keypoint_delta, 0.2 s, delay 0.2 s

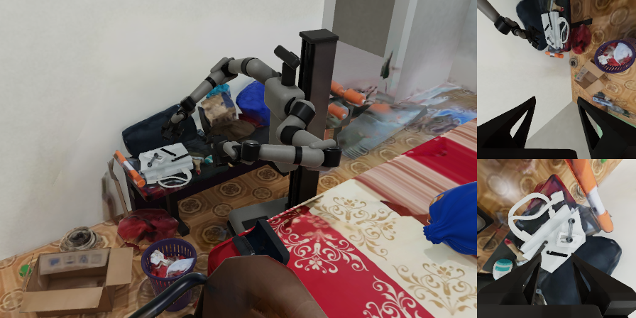R -360 1161 1862, -33 94 4, -92 -33 20, 51. L -113 907 1364, -60 57 56, 18 78 -60, 73. Camera 1386, 0 56 83, 100 0 0

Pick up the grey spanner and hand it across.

R432548561479494501502496506 L443573504536473571506473506
